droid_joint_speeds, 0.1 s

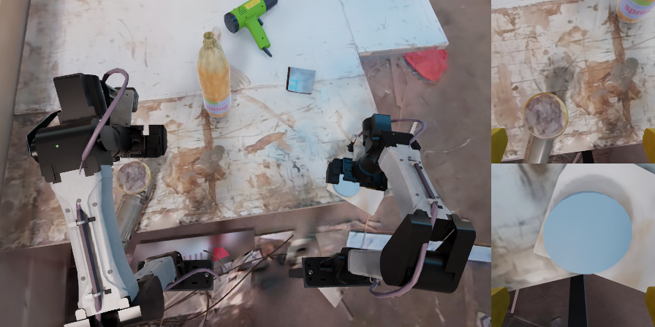R joints -9 86 58 -64 0 1, 236 -265 77, -2 2 -100, -17 -99 -1, 94. L joints 12 76 97 -83 6 12, 274 273 301, 47 0 -88, -2 -100 -1, 94. Camera -5 49 868, 36 -2 -93, -2 -100 1

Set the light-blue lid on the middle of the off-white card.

[-0.08, 0.10, -0.35, 0.46, 0.02, 0.02, 0.00, 0.00, 0.00, 0.00, 0.00, 0.00, 0.00, 0.00]
